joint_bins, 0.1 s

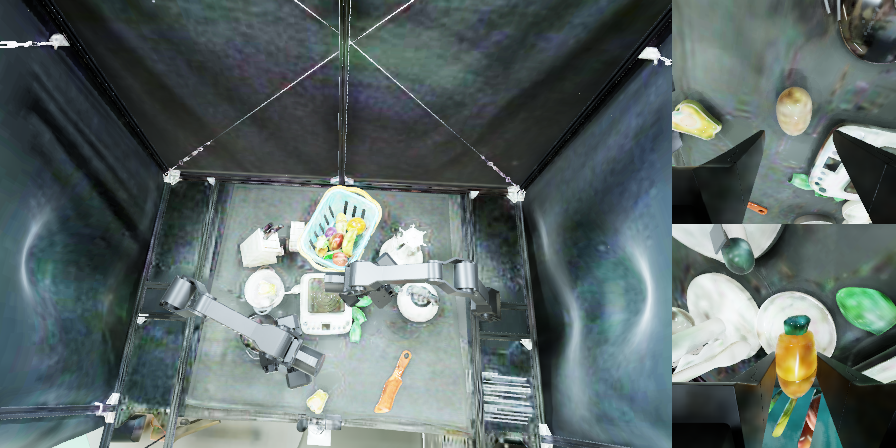R joints -12 117 91 -73 20 -131, 79 -116 64, 34 -18 -92, -58 74 -35, 29. L joints -16 113 91 -61 -5 141, -146 86 77, 3 -14 -99, 96 27 0, 62. Camera -264 -28 1331, 38 2 -93, 3 -100 -1

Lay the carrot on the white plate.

128 128 124 132 128 127 40 128 128 128 128 129 130 183
